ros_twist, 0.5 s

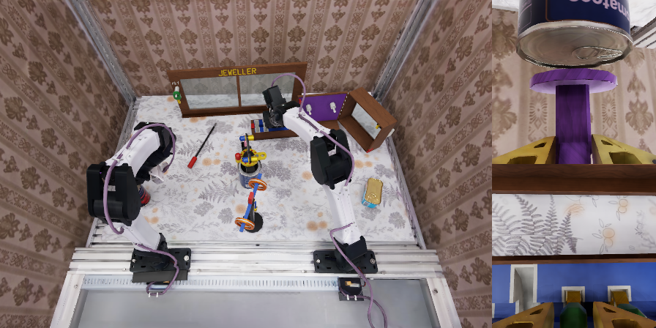R 541 -91 79, 55 5 -83, 9 -100 0, 22. L 231 415 168, -21 78 -59, -96 -27 -2, 20. Camera -172 -22 947, 50 4 -86, 2 -100 -4

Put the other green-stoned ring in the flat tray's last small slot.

right_twist: {linear: {x: 0.000, y: 0.000, z: 0.000}, angular: {x: 0.00, y: 0.00, z: 0.00}}
right_gripper: {position: 0.022}
left_twist: {linear: {x: 0.001, y: 0.000, z: -0.021}, angular: {x: 0.00, y: 0.01, z: 0.02}}
left_gripper: {position: 0.000}
